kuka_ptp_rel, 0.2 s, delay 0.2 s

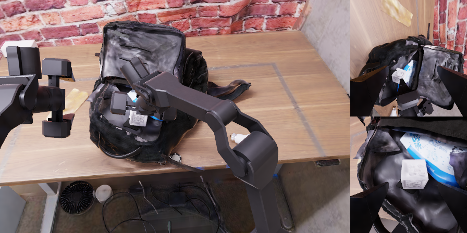R joints 36 116 97 -38 4 40, 429 46 135, 49 27 -83, 0 -95 -31, 86. L joints -2 80 75 -39 7 -84, 394 214 251, 71 -15 -69, 68 -13 72, 86. Camera -120 -25 739, 65 -4 -76, -9 -100 -2

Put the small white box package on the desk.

R: PTP_REL {A1 -0.08, A2 1.26, A3 0.01, A4 1.48, A5 0.47, A6 0.06}
R: GRIP(73.8)
